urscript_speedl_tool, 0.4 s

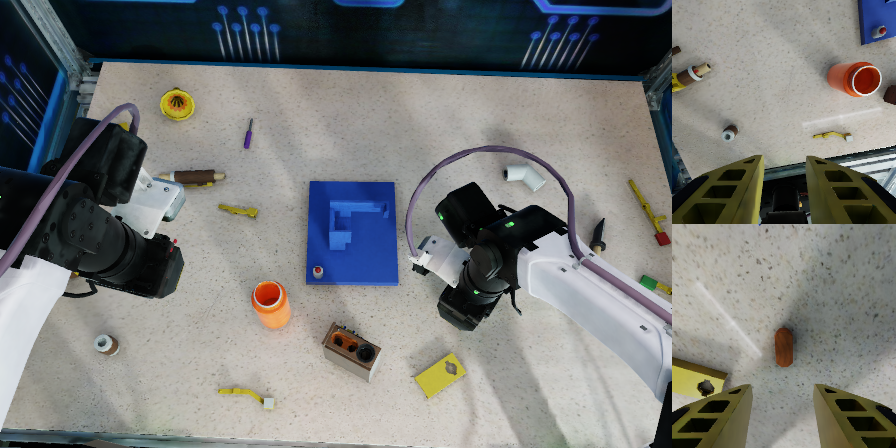R 198 760 228, -2 100 1, 58 0 81, 38. L -216 590 213, 5 99 15, 97 -1 -25, 26. Camera 826, 1 90 43, 100 -1 0

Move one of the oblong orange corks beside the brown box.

speedl(in_tool([-0.001, 0.000, 0.003, 0.00, -0.02, -0.01]), a=5) # right
rq_move(151) # right
speedl(in_tool([0.000, 0.000, 0.000, 0.00, 0.00, 0.00]), a=5) # left
rq_move(187) # left
